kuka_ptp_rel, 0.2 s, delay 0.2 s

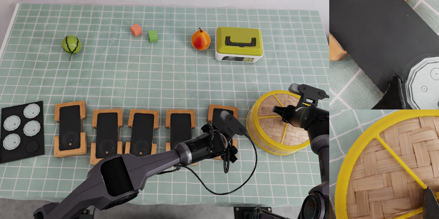R joints -19 85 -52 3 35 4, 326 -421 111, 45 -17 -88, -37 -93 -1, 18. L joints -66 134 -110 14 46 -24, 254 -206 37, 28 -34 -90, -78 -63 0, 63. Camera 9 -4 872, 40 -1 -91, -1 -100 1

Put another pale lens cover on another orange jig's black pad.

R: PTP_REL {A1 0.05, A2 0.12, A3 -0.18, A4 -0.13, A5 0.21, A6 0.18}
R: GRIP(0.0)
L: PTP_REL {A1 1.66, A2 -5.21, A3 7.65, A4 -0.18, A5 -2.38, A6 0.53}
L: GRIP(61.8)
